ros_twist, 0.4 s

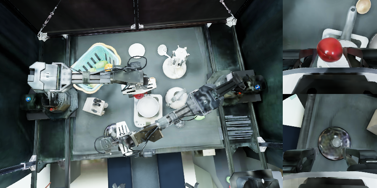R -225 144 81, 2 47 -88, 98 15 10, 51. L -22 22 145, 1 3 -100, 13 -99 -3, 50. Camera -213 21 964, 23 -1 -97, -8 -100 -1

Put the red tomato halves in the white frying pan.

right_twist: {linear: {x: 0.000, y: 0.000, z: 0.000}, angular: {x: 0.00, y: 0.00, z: 0.00}}
right_gripper: {position: 0.052}
left_twist: {linear: {x: -0.061, y: -0.069, z: -0.067}, angular: {x: 0.00, y: 0.03, z: -0.22}}
left_gripper: {position: 0.008}
